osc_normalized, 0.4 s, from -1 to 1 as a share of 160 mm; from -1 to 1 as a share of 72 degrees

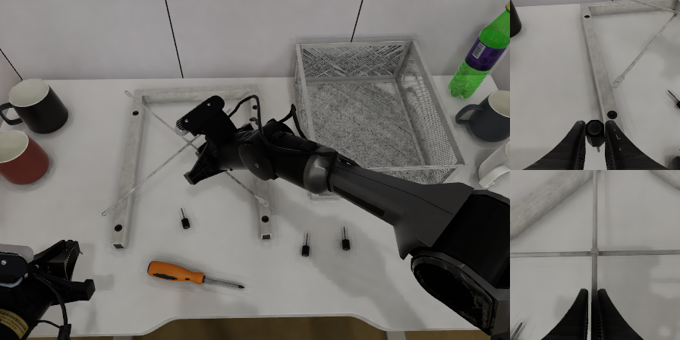R 403 88 103, 48 50 -72, 72 -69 -1, 4. L 214 281 127, 86 -10 -50, -11 -99 0, 13. Camera 20 4 643, 54 -1 -84, -3 -100 0

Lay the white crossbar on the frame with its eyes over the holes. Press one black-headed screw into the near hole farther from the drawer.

[-0.001, -0.010, -0.247, 0.000, 0.000, 0.000, 1.00, 0.000, 0.000, 0.000, 0.000, 0.000, 0.000, 1.00]
